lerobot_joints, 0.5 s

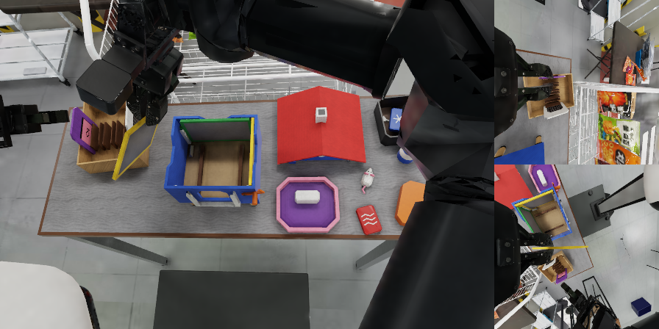R joints -102 -28 97 -89 -19 -8 70, 442 50 316, -11 39 -91, 41 86 31, 6. L joints -42 59 -38 -98 110 52 47, 546 321 176, 53 -4 -84, -1 -100 4, 17. Camera 135 -192 839, 37 11 -92, 0 -99 -12
{"right_j1.pos": -102.0, "right_j2.pos": -27.8, "right_j3.pos": 96.9, "right_j4.pos": -89.0, "right_j5.pos": -18.9, "right_j6.pos": -8.1, "right_j7.pos": 70.0, "right_grip.pos": 6, "left_j1.pos": -41.9, "left_j2.pos": 59.2, "left_j3.pos": -38.0, "left_j4.pos": -97.9, "left_j5.pos": 110.1, "left_j6.pos": 52.4, "left_j7.pos": 46.9, "left_grip.pos": 18}

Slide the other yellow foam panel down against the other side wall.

{"right_j1.pos": -112.7, "right_j2.pos": -21.3, "right_j3.pos": 105.1, "right_j4.pos": -106.4, "right_j5.pos": 1.6, "right_j6.pos": 5.5, "right_j7.pos": 71.5, "right_grip.pos": 0, "left_j1.pos": -47.9, "left_j2.pos": 52.6, "left_j3.pos": -40.9, "left_j4.pos": -87.7, "left_j5.pos": 113.0, "left_j6.pos": 55.3, "left_j7.pos": 55.2, "left_grip.pos": 19}
